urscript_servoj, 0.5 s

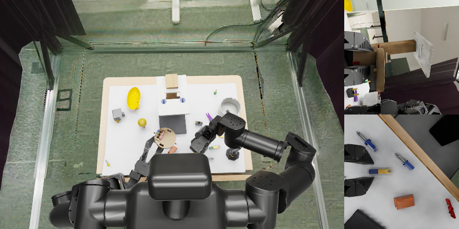R joints -38 -53 76 -110 19 10 71, 281 -126 31, -19 18 -96, 71 71 -1, 29. L joints 2 41 -64 -81 -3 -51 45, 301 66 153, 87 -47 16, -46 -88 -12, 28. Camera 3 16 1334, 34 -1 -94, -2 -100 1
servoj([-0.6680, -0.9171, 1.3228, -1.9153, 0.3367, 0.1769, 1.2360]) # right
rq_move(187) # right
servoj([0.0308, 0.7234, -1.1222, -1.4128, -0.0549, -0.8944, 0.7841]) # left
rq_move(189) # left

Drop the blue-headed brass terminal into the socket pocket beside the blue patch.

servoj([-0.6554, -0.8907, 1.3338, -1.8719, 0.3513, 0.1619, 1.2111]) # right
rq_move(191) # right
rq_move(222) # left
